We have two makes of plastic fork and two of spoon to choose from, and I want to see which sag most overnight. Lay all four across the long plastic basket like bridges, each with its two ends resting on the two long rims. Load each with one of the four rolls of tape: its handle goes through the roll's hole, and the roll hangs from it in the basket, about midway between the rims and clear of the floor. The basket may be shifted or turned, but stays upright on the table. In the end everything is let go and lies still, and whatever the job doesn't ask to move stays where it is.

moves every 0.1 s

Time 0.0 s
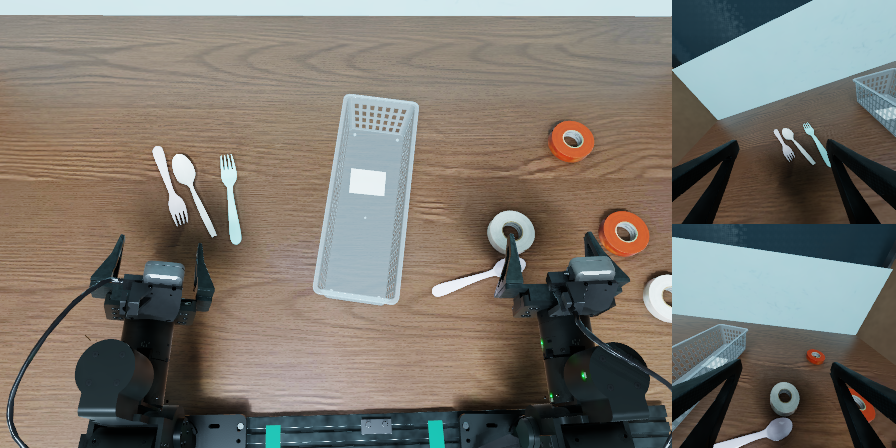C570 R567650301501506600600491499093 L443653300499512599595532498092

R502501500499501501500 L504500500499501501485
R504502499499502501500 L509501500497502501485
R510503498497506503500 L520502500494504503479
R516504497495509505500 L527500500491504504486
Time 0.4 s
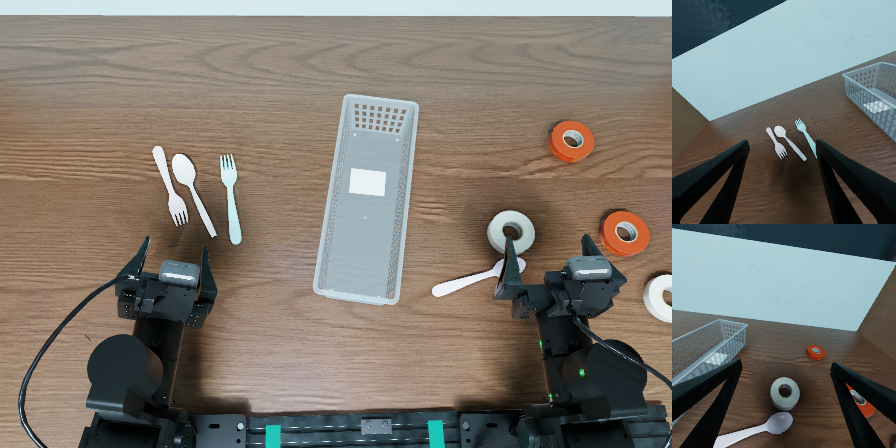C570 R568653301502511599600491499093 L449656300505518598593534489067

R526503496494515509500 L537495500489505506480
R533499495494519511500 L543490501488505507485
R541496494494524514500 L553492501484505508493
R546494492493527515500 L560492503482505509500
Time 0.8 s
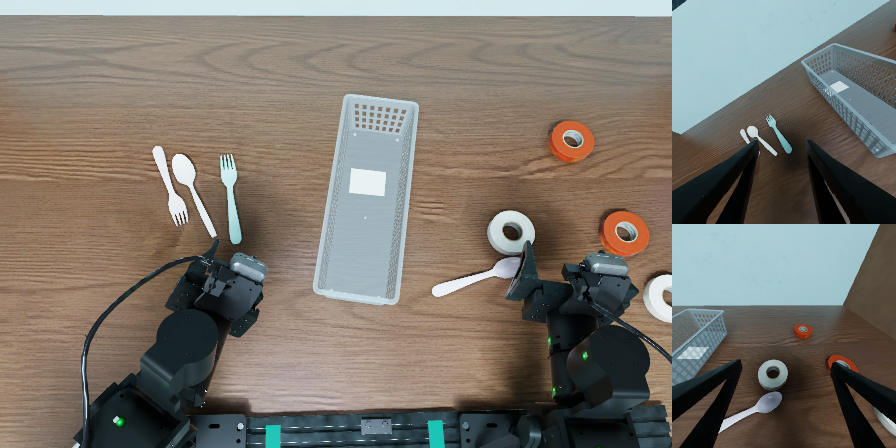C570 R578660299519526595598499480093 L468658298518541590584541465050

R549497492491529517500 L568492504481506508500
R549498492491530517500 L573491505482507507500
R548498492492530517500 L578491505481509505500
R548499492492530516500 L583491504480511504500
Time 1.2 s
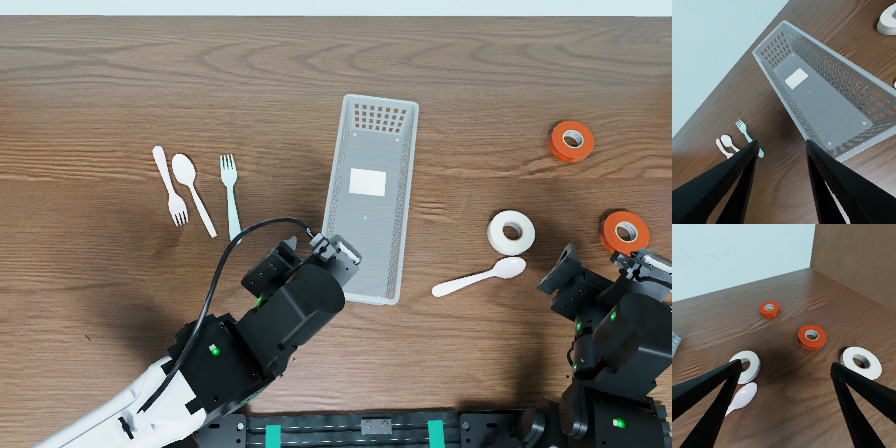C570 R593665296540548578587508450093 L492661299518567572570542443050

R549498493492530515500 L587492502478513503500
R549499493491530514500 L592494500477515503500
R549499494491530514500 L593497498475516503500
R549499494491531513500 L595499496475517504500
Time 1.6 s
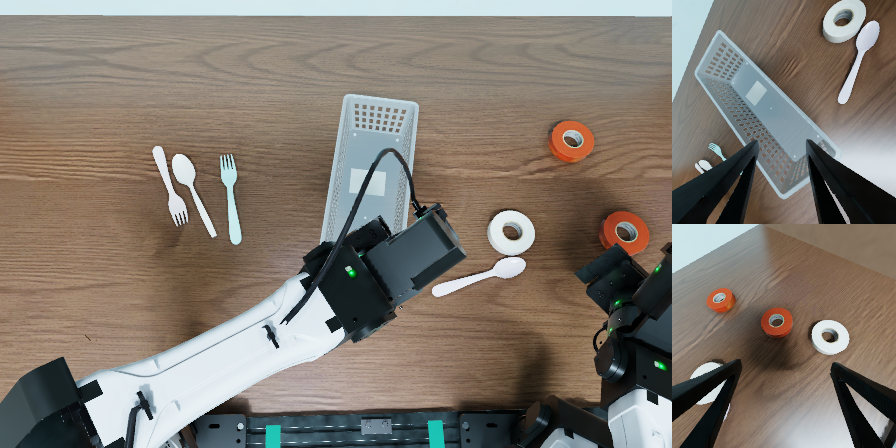C570 R607672292549570552565509425093 L519661300517587547556531423050

R550498495491530511500 L592499495475517503500
R550499495491530510500 L589500494476517503500
R547496497493528508500 L578503494479516501500
R543496497494526506500 L570507494482514500500
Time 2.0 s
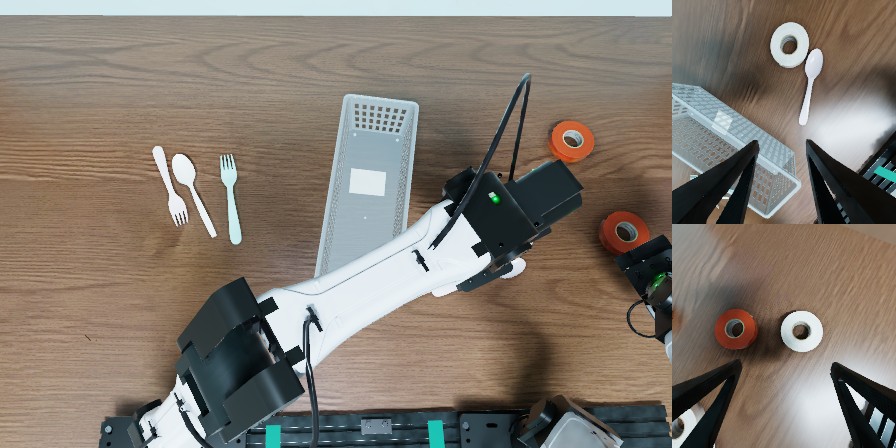C570 R619677290548585524541502409093 L544663301512597520542513410050

R537494498496522504500 L554521492486512500500
R533493499497518502500 L545534493490510498500
R526491500499514500500 L528539492493507499500
R521490501500511498500 L517537493495505499500
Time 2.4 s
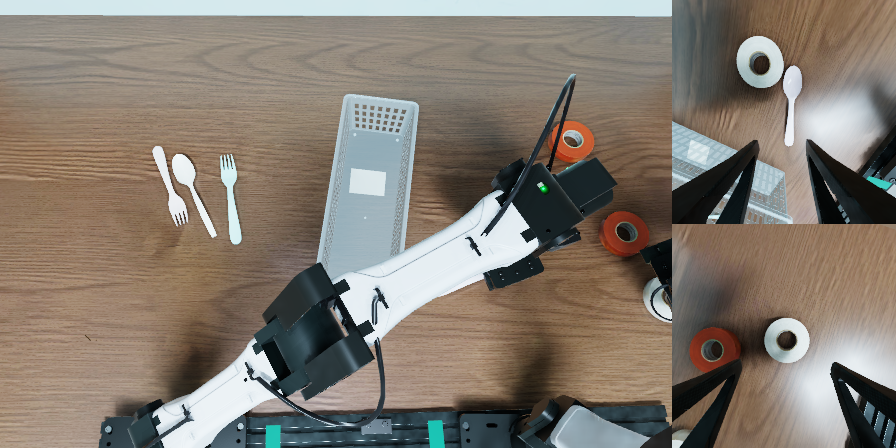C570 R626679289544589510526498404093 L556673300513599509535504406050

R516489502501508497500 L511523495498503498500
R513489502501506496500 L504515493498503500500
R512489502502504496500 L503508493498502501500
R511489502502504496500 L505503494
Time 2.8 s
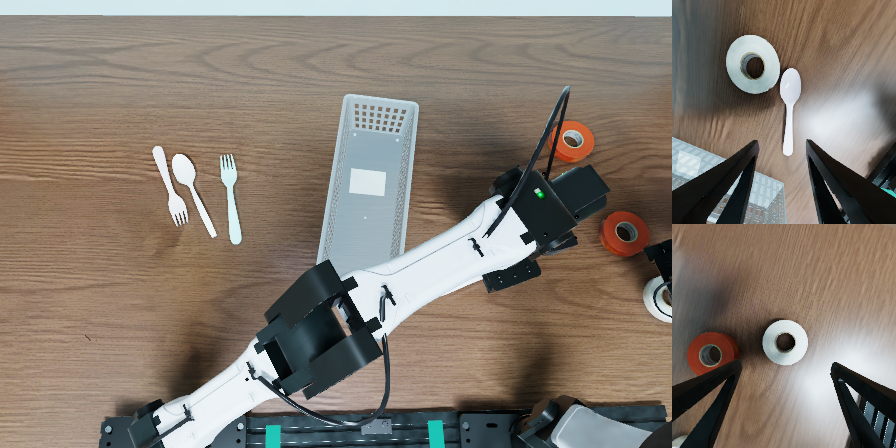C570 R627679288544589508524498403093 L556678300513599508534503406050

R511489502502503496500 L505502495
R511489502502503496500 L505502495
R509491502501503497500 L506502495
R506493501501502498500 L505502496
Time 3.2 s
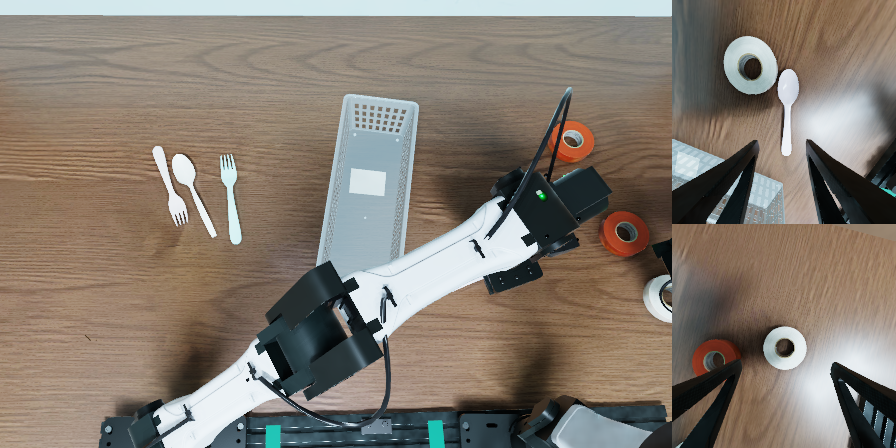C570 R629677289546588509522498402093 L557678300513599507533503406050

R503497500 L503502497
L501502499
hold
hold
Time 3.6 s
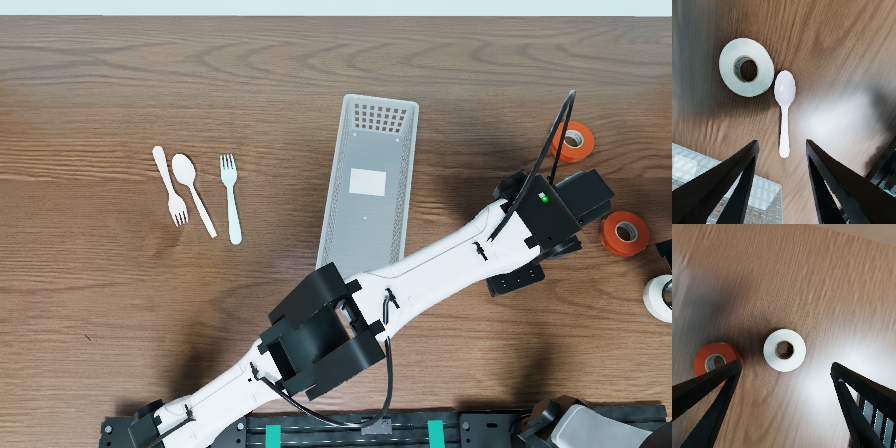C570 R630676289547588509521498402093 L558678299514599507532502405050

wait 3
R501501501 L502500500502500500500
R502502502 L503501500504500501500
R504503503 L506502499507500502500
R506502505 L508502500510500503500
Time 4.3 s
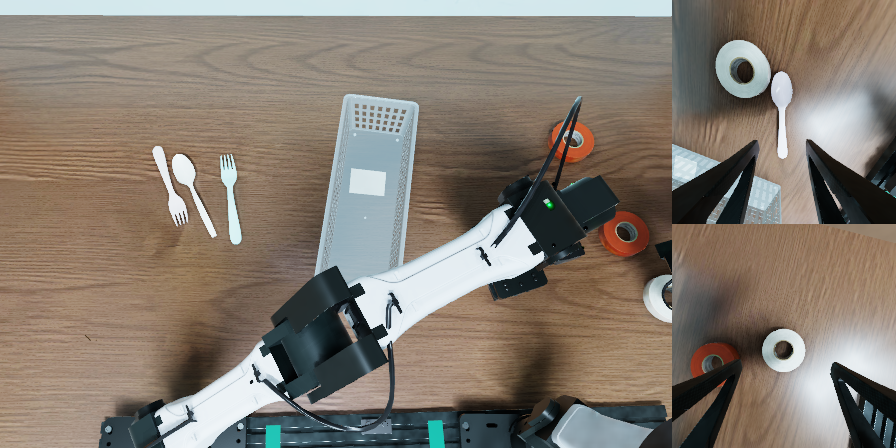C570 R630677289546588507520498402093 L559678297513599509530504405050

R506501505 L506502502509500502500
R505500505 L503501505507498502500
R503499504 L500500508505497501500
R502499504 L499500508504497501500
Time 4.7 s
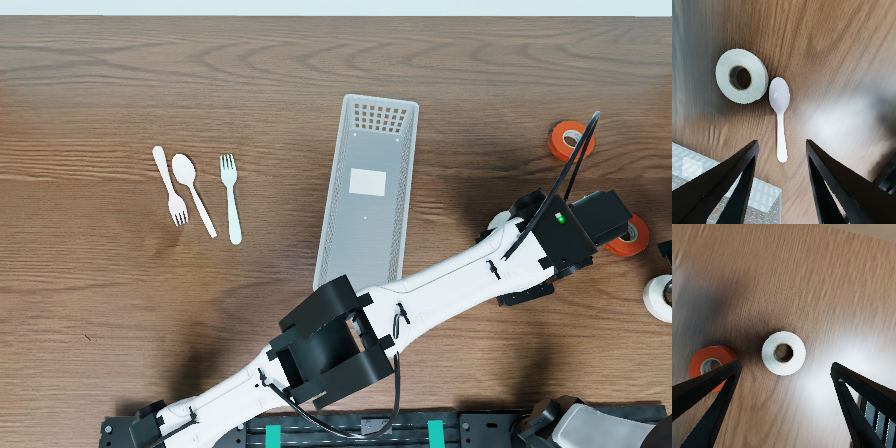C570 R631677289547588507520498402093 L561679297512598513529509405050

R502499504 L498500506503497501500
R501499504 L498500505503497500500
R501499503 L499500504502498500500
R500499502 L499500502
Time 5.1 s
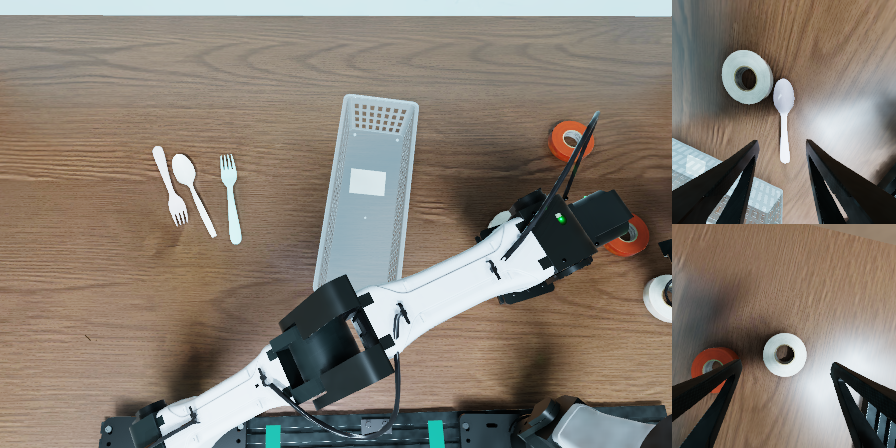C570 R632677290547588508520498402093 L561679298512598515530511405050

L498500501
hold
hold
hold
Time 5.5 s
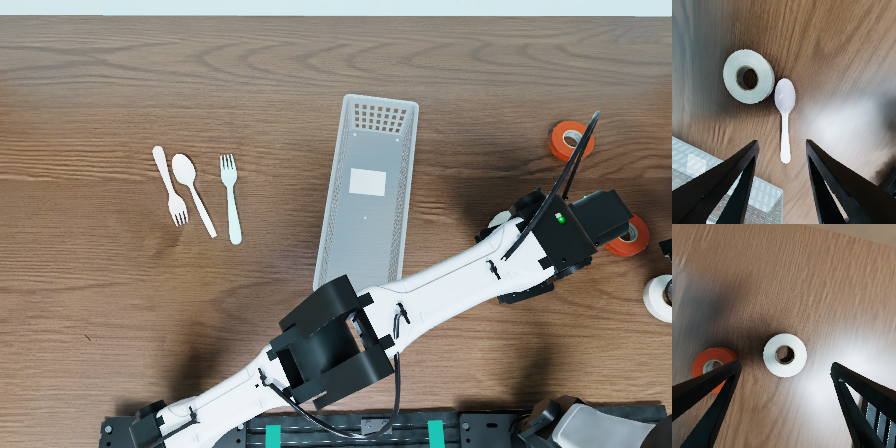C570 R632677290547588508520498402093 L561679298511598516531512406050

hold
hold
hold
hold
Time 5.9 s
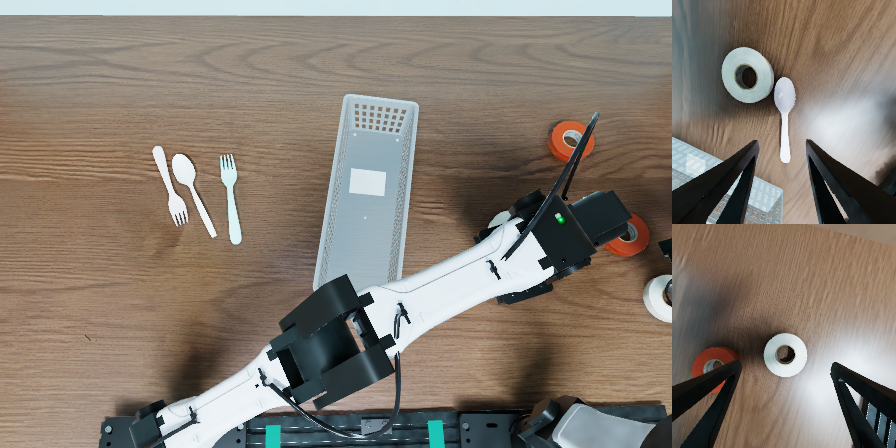C570 R632677290547588508520498402093 L560679298511598516530512405050

hold
hold
R500506499 L500504500500500500487
R499512498 L499509500500500500487
R497526495 L499519502499500501481
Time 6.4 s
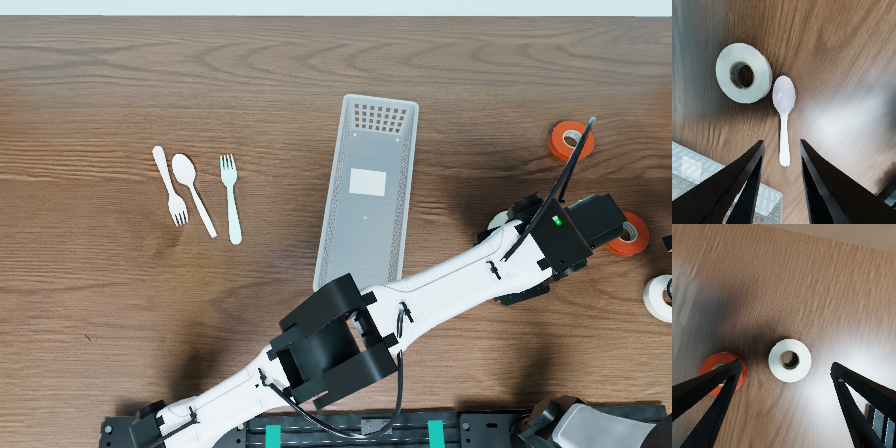C570 R633676292550586512521501402093 L560682298510598515530512405034

R493542490496500503500 L499525503498499503486
R490553487495500504500 L501529503498499504493
R490554486495500504500 L501539502497499506500
R493544488495501504500 L504536504497499506500
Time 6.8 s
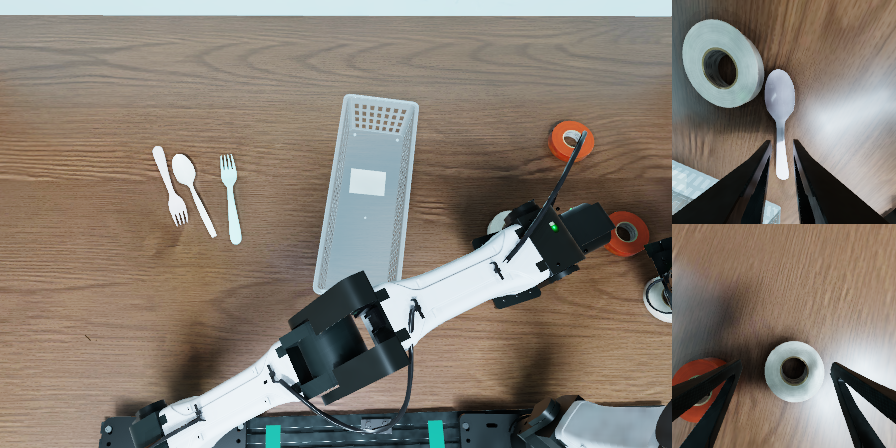C570 R634689293550586512521502402093 L559692298504599513530511405024

R496535490495501505500 L507525505497499505500
R496522491496501504500 L508511505
R494515491496500503500 L508504505
R494509492497500502500 L504501503
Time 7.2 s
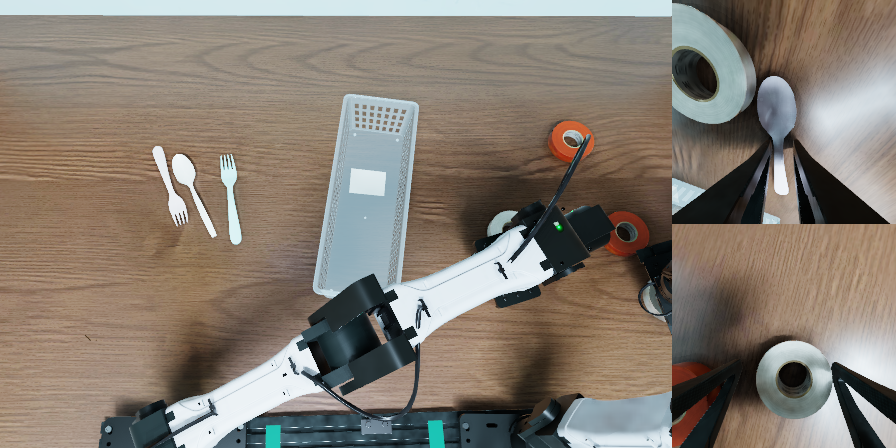C570 R634694292548587510520500402093 L561695299501599511530510405024

R494509492497500502500 L502503502
R494508492497500502500 L501504501
R494508492497500502500 L501504501
R494508492 L500504501
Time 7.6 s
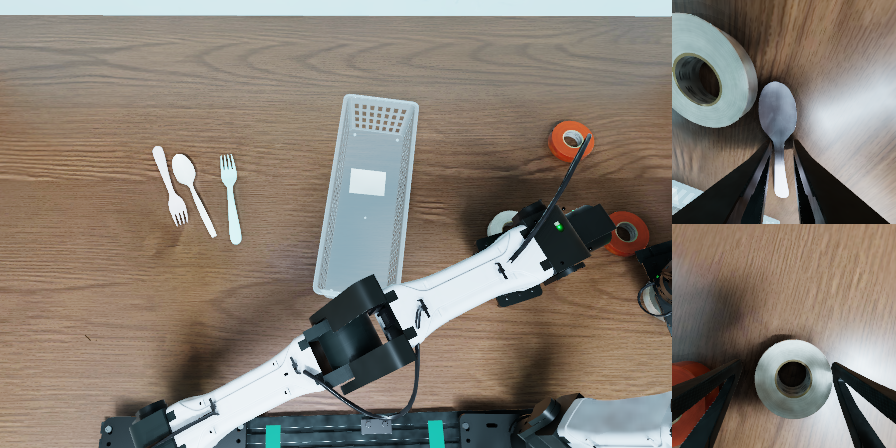C570 R634695292548587510521499402093 L562696299502599512530510405024

R495507493 L500502501
R497504495
R499501497
hold
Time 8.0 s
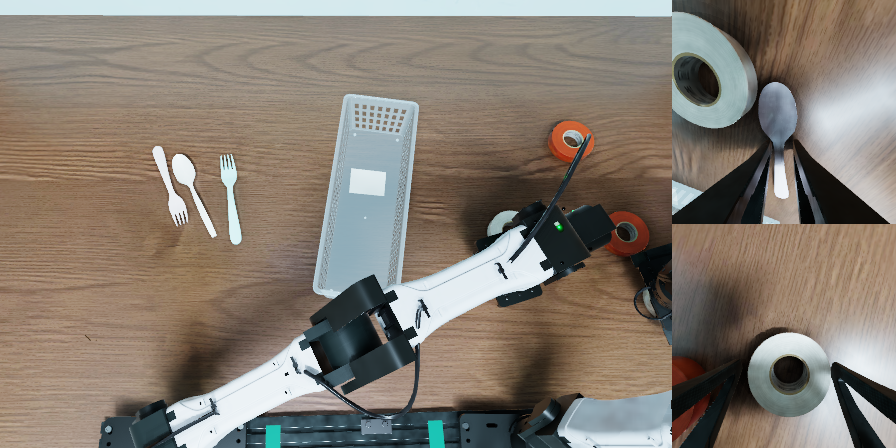C570 R633696291547588508521498402093 L562696299502599512530510405024

hold
hold
R500500499500500500460 L499501500500500500476
R500500499500500500460 L499501501500500500476
R500500499500500500478 L498501500500500500488
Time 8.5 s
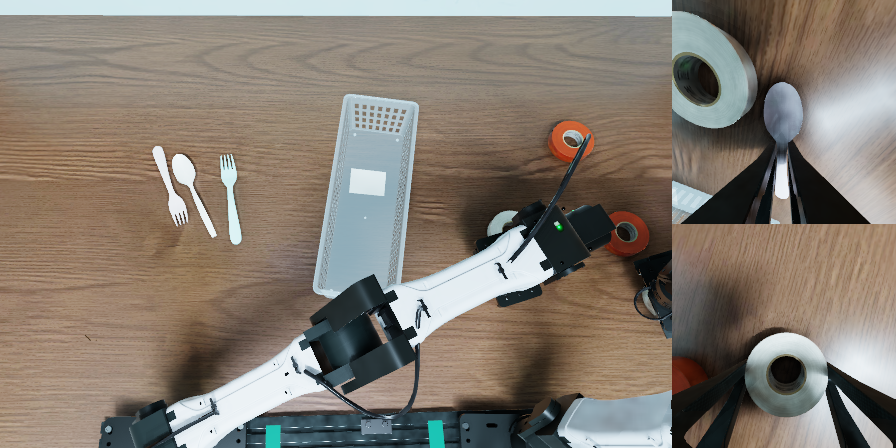C570 R633696291547588509521498402073 L562696299502599512530510405013

R500500499500501500478 L498501500500500500488
R500500499500500500478 L498501500500500501488
R499493499 L496494499
R498486499 L495487498
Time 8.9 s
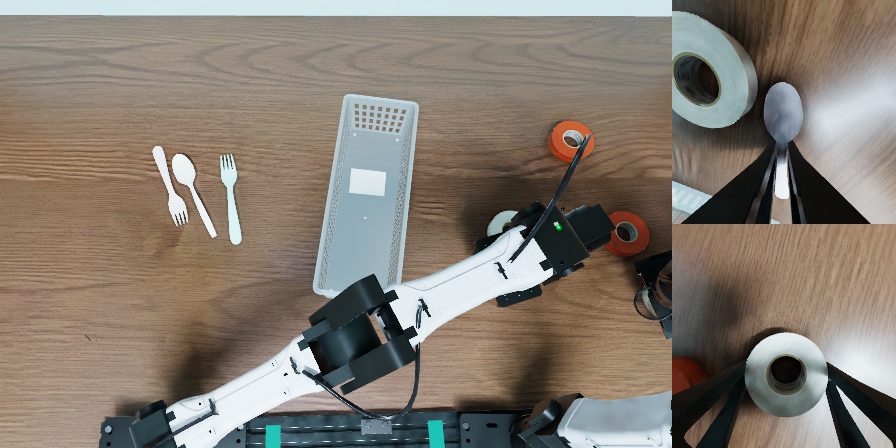C570 R632696290546588508521497402073 L562696299502599512530510405013

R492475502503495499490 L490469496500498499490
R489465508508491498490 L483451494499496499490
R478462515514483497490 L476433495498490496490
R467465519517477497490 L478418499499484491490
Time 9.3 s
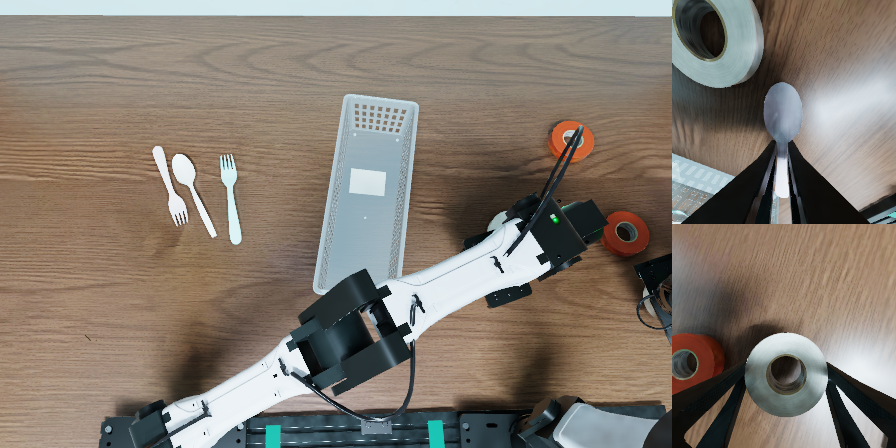C570 R627688288546587516528502404073 L553689297496600507536509407013

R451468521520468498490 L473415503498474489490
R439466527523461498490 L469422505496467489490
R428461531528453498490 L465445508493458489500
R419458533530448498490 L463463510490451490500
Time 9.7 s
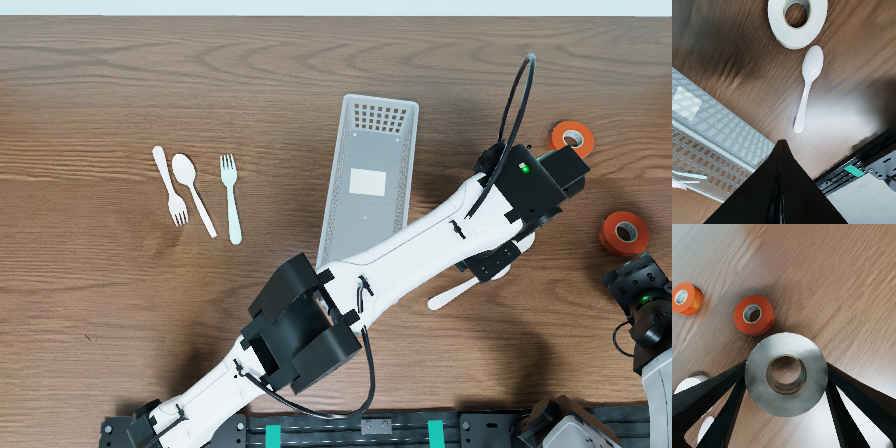C570 R610679291537578550560521422073 L541670301500600501566501425000

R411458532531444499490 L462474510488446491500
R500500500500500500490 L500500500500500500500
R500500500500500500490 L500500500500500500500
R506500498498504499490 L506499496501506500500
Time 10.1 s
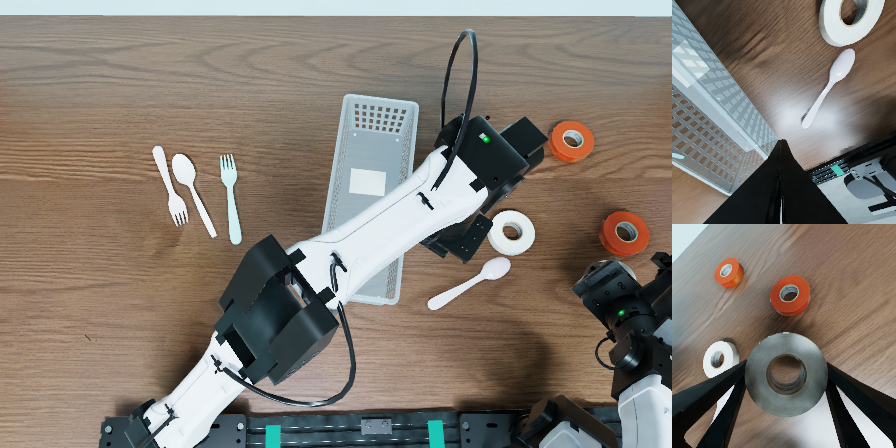C570 R601679292526576560572526436073 L534670303501600496581497441000

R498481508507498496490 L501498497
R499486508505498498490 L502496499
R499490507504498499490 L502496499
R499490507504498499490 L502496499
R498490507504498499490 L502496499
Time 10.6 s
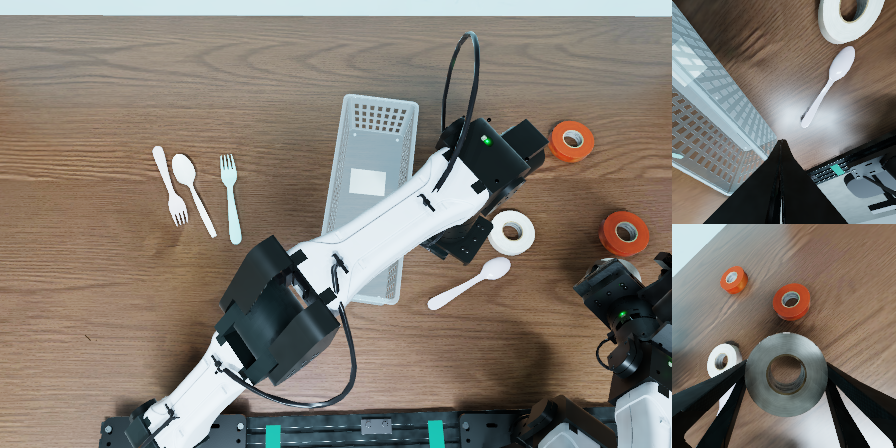C570 R601677293528574562572526436073 L534670303500600495581497441000

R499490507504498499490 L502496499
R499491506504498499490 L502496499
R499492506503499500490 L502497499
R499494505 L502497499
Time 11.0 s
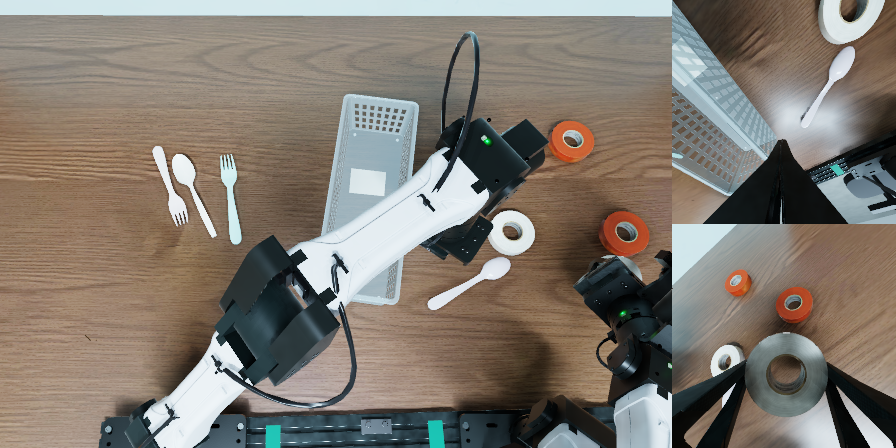C570 R601676293527572563573527438073 L534670303500600495581497441000

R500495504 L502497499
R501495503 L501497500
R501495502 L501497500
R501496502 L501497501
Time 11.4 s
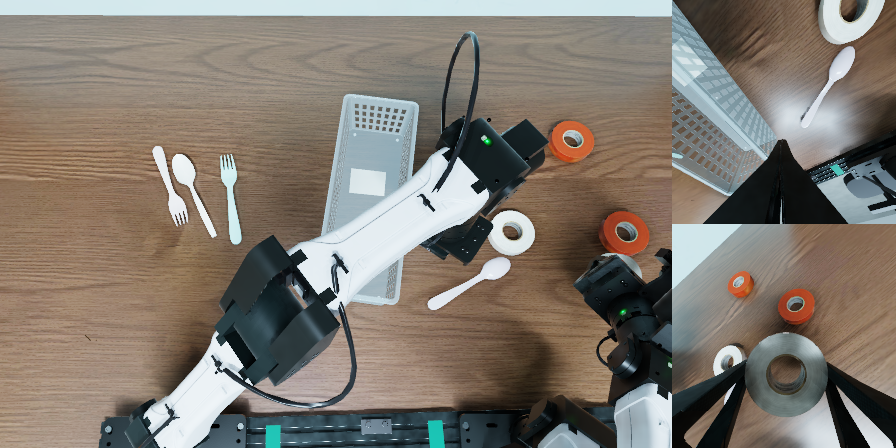C570 R601675294527572564573528438073 L534670303500600495581497441000

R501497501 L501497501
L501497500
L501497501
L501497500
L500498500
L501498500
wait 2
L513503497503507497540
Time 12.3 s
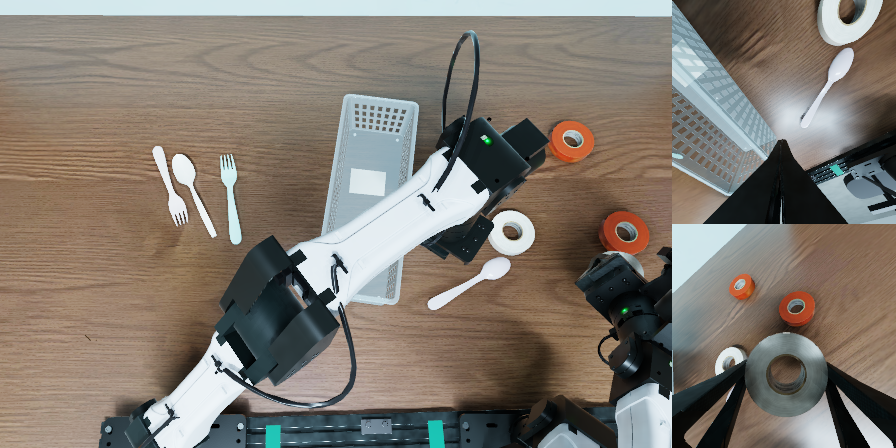C570 R601675294527571565573528438073 L535670303501600496581497441008

L526508495506515495540
L546517488509526493533
L556525481511536493511
L548529482510533496505
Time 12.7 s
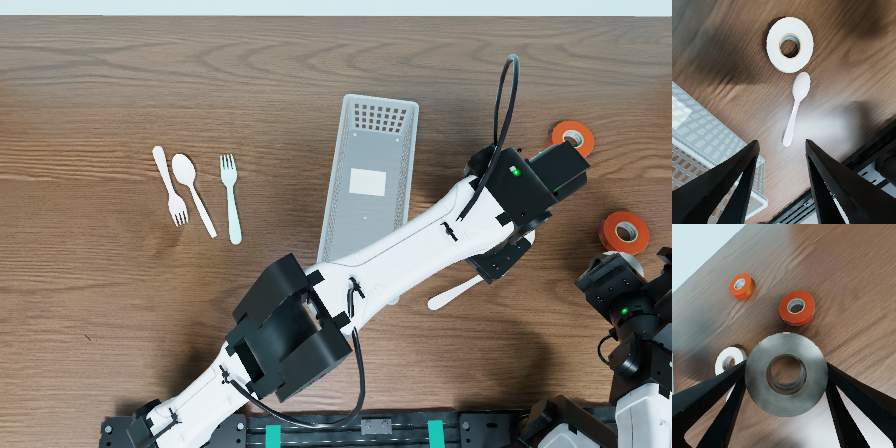C570 R601675294527571564573528438073 L551670300515599506564495423049

L533532487507527501500
L514528496504517504500
L505522502503510504500
L502515504502505503500
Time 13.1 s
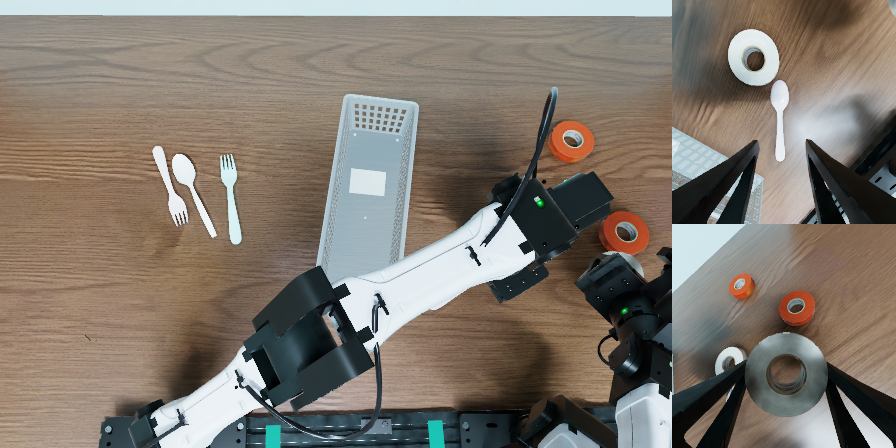C570 R601675294527571564573528438073 L557675297517598507550498413049

L501514504502503502500
L501514503501502502500
L499515502501502503500
L497515501500502504500
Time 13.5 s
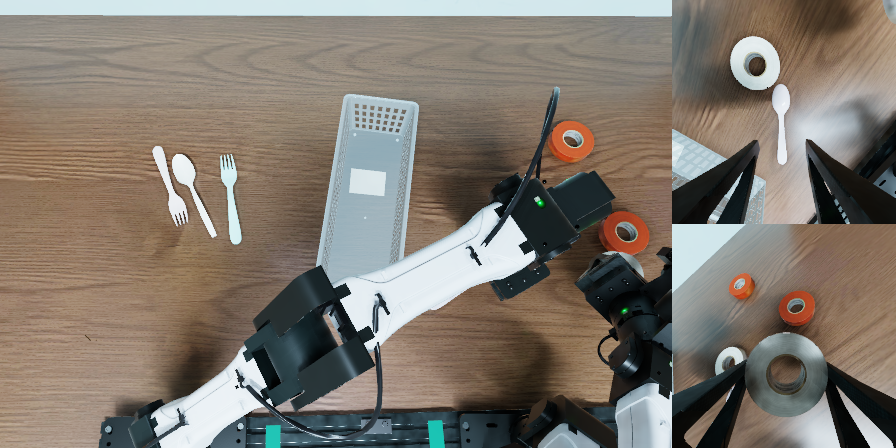C570 R601675294527571564573528438073 L557675298517598508549499413049

L497514501499501503500
L498509500
L499503499
L499501499
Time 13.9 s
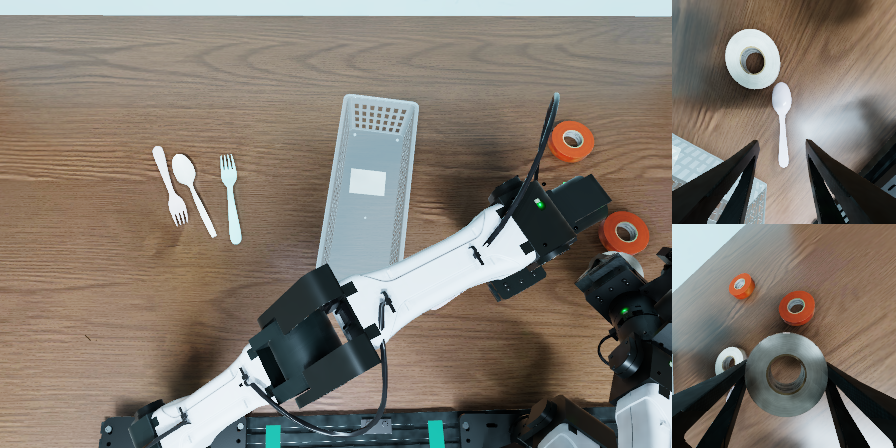C570 R601675294527571564573528438073 L557678298515599508548499412049

L499502499
hold
hold
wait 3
L500505499499499502494
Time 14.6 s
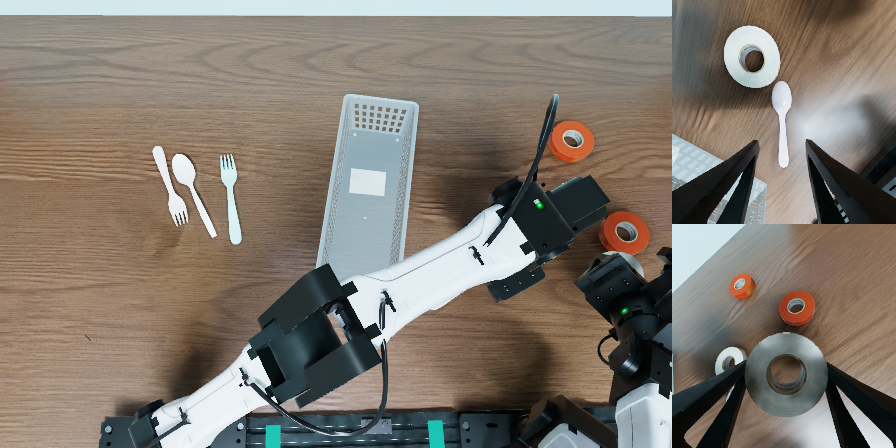C570 R601675294527571564573528438073 L557678298515599507548499412049

L499510499498499505494
L499522500496498508491
L501529502496497508494
L503532503498497504500
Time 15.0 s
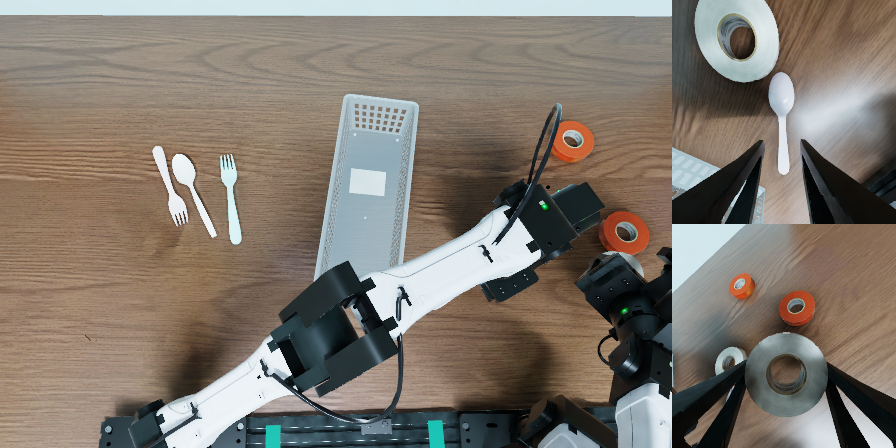C570 R601675294527571564573528438073 L556686297506600503548500412038

L503531503
L504522503
L503519502
L503511502
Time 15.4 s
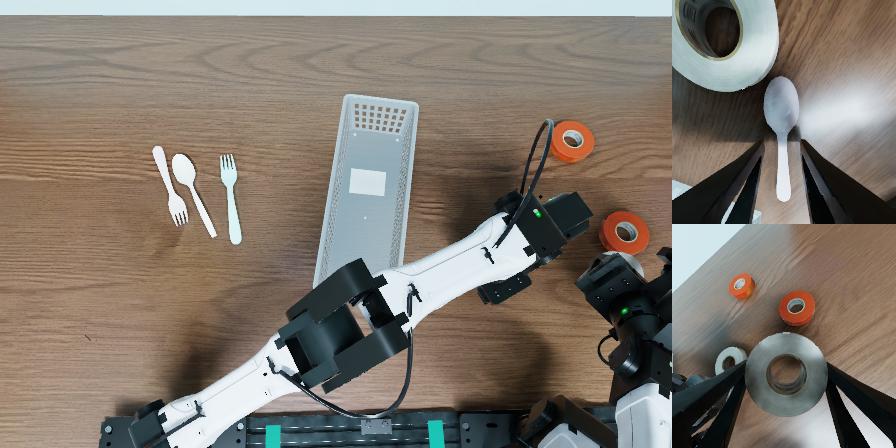C570 R601675294527571564573528438073 L556695298505600502549500413038

L503506502
L504500503
L504500503
L503500502
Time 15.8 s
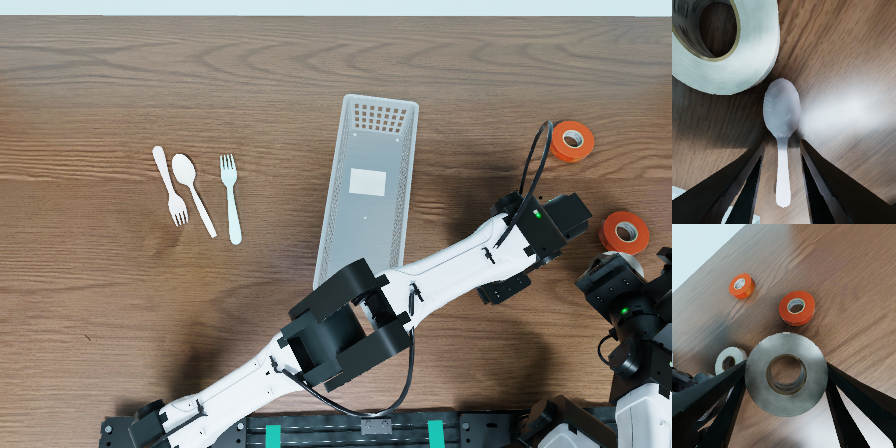C570 R601675294527571564573528438073 L557696298505600502550500413038

hold
hold
hold
hold
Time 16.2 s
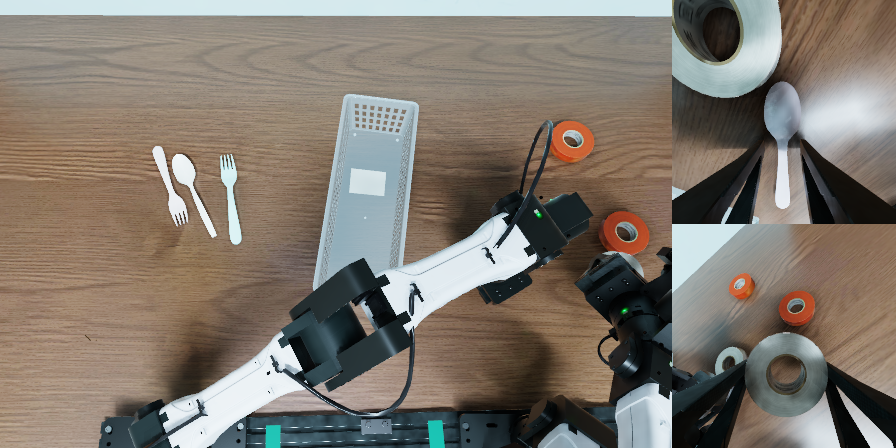C570 R601675294527571564573528438073 L557696298505600503550500414038

hold
L499501500500501501461
L499501500500501501461
L499500499499501501487
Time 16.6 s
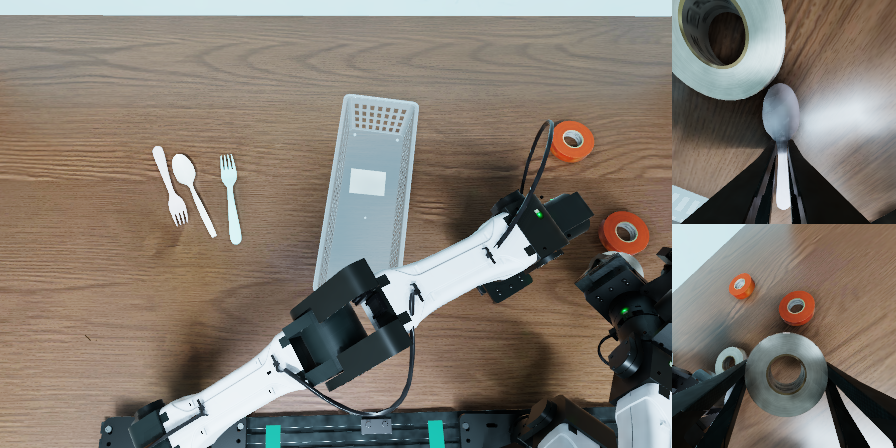C570 R601675294527571564573528438073 L557696299505600504550501414013

L499500498499501501488
L499500498499501500488
L499500498
L498492498
L498483498
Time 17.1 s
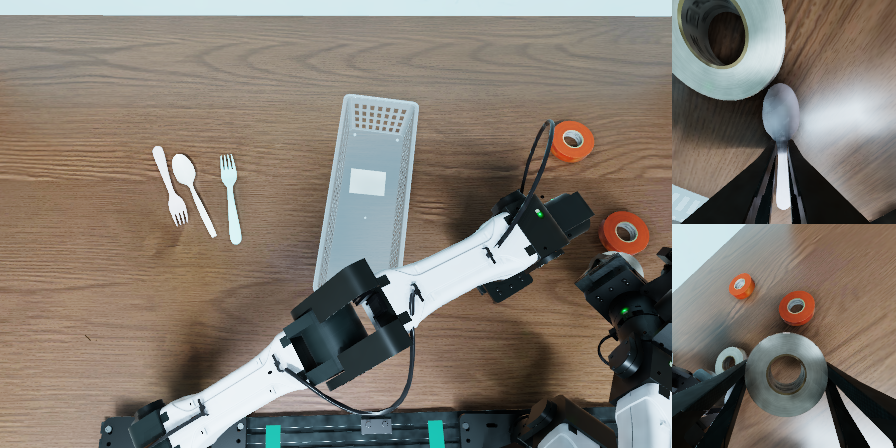C570 R601675294527571564573528438073 L557696299504600503550501414013

L498467500499497499490
L500453503500495497490
L498452506499490495490
L494459508498484495490
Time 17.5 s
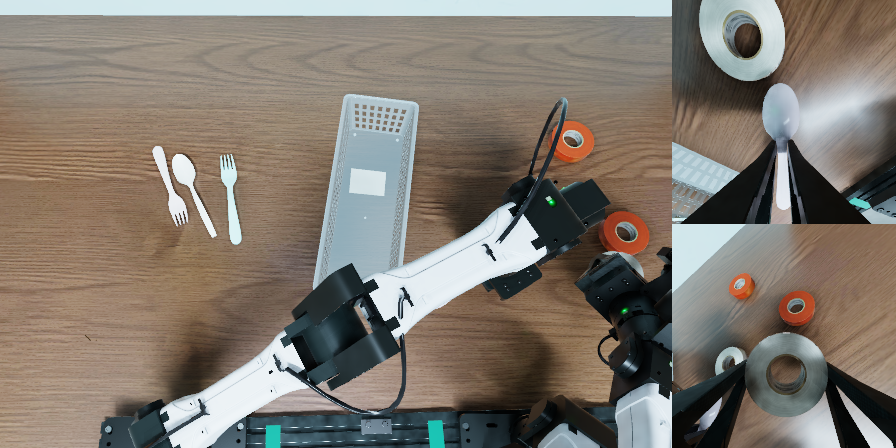C570 R601675294527571564573528438073 L555685298503600501553500415013

L484469511496477495490
L479471514495471494490
L471466514493465494490
L470454514494460492490
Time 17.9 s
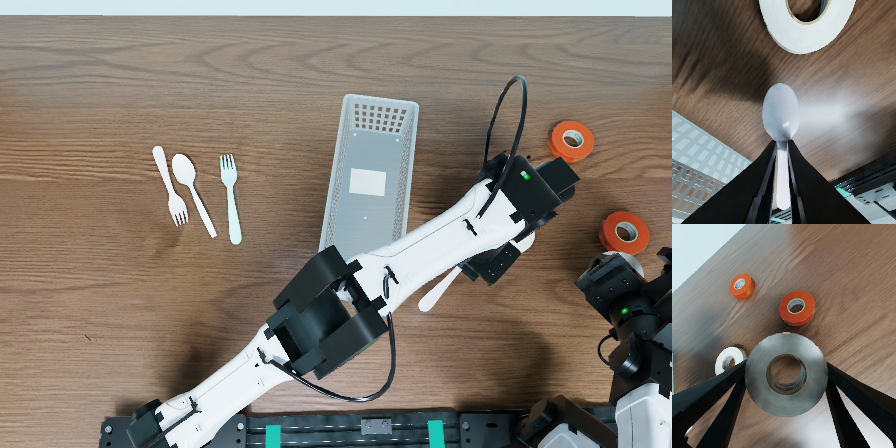C570 R601675294527571564573528438073 L547684300500600494571496430013

L469448515494456491490
L467449514493454491490
L466453513492453492490
L465457512490453493490
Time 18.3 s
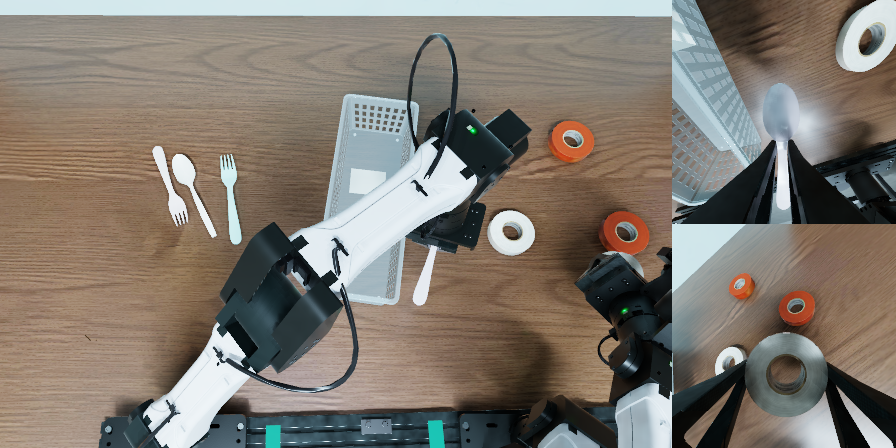C570 R601675294527571564573528438073 L534673306508599487596489473013

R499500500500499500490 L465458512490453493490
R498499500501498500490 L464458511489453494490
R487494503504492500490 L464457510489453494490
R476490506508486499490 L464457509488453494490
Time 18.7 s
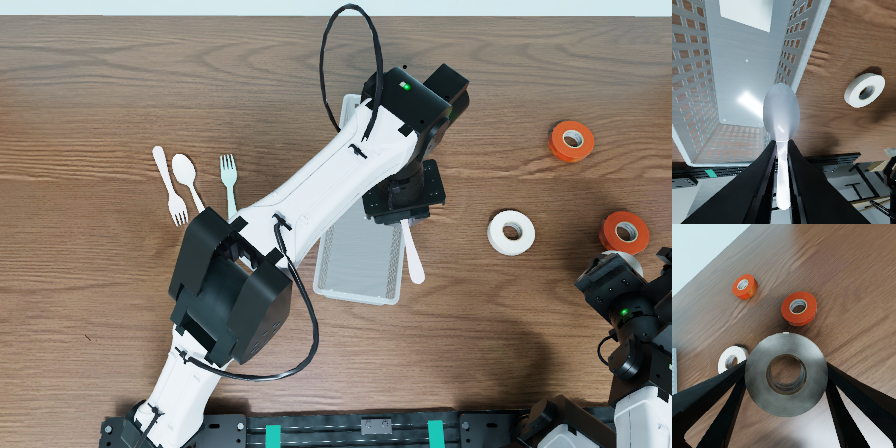C570 R600673295526569567575529441073 L522666312518597483597485521013

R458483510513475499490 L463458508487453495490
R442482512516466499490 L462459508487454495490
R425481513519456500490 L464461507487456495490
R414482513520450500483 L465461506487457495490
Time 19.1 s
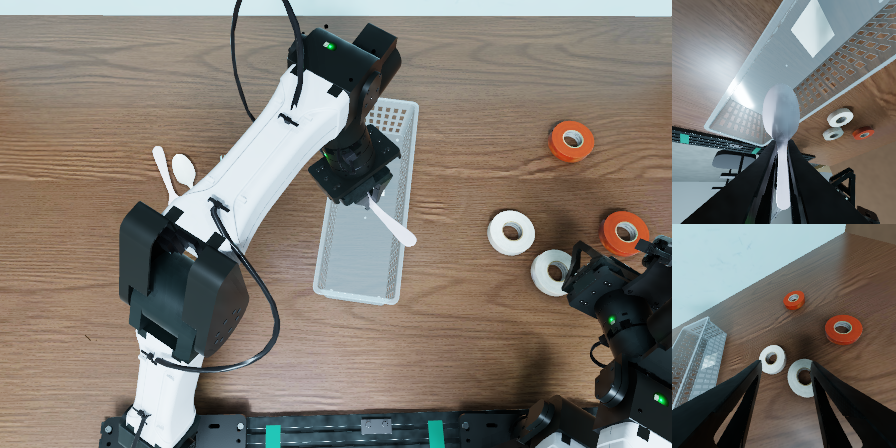C570 R584661300504551586591534475050 L509658316529594480576490564013

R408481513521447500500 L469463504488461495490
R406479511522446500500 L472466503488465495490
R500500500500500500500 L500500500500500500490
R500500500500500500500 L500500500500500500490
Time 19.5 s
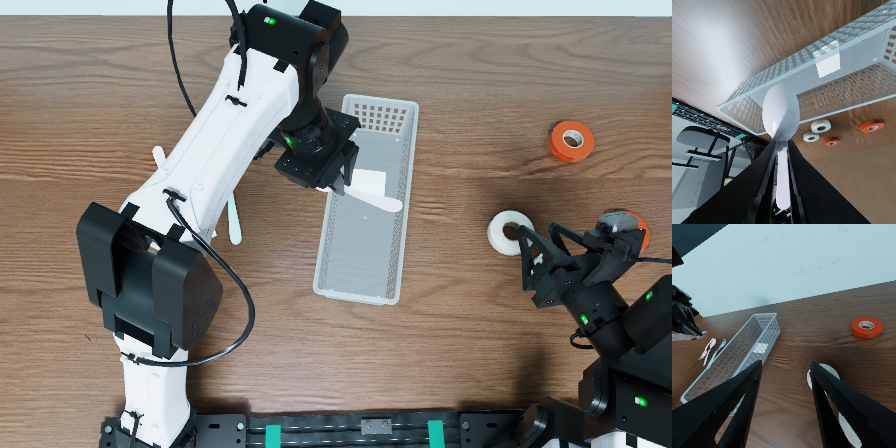C570 R567652304473534590593533515050 L502654318534592479558497582013

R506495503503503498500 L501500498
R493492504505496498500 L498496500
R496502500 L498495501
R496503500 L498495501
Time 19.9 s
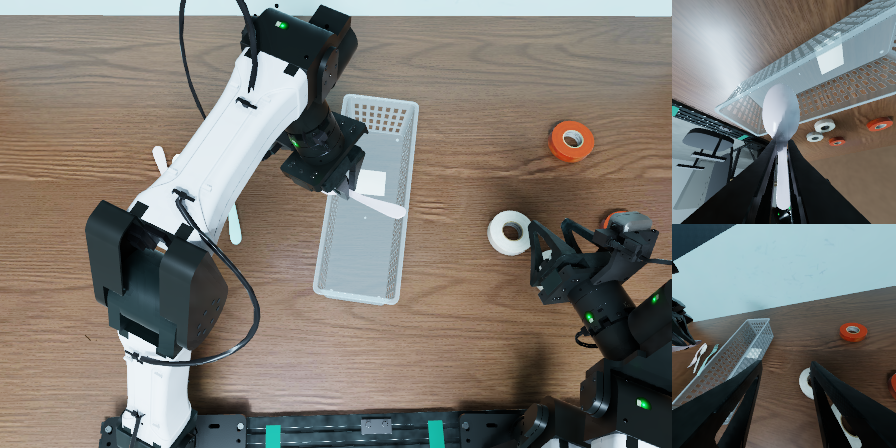C570 R568650305476531592594530515050 L503655318534592478560497580013

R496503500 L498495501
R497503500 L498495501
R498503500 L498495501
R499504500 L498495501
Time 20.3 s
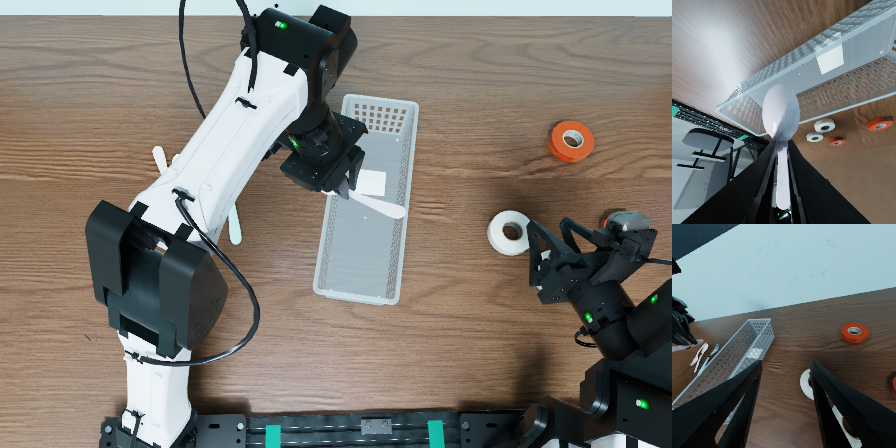C570 R567649305475530592594529516050 L503655318534592478560497580013

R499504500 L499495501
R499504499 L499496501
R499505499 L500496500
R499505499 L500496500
